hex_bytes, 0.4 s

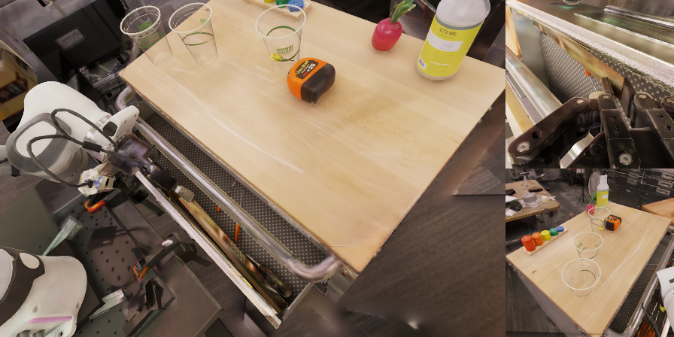R -248 525 240, 70 55 -46, -38 83 41, 13. Camera 451, -18 86 47, 98 20 0

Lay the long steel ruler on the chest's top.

7FE8047FE800800800FEF
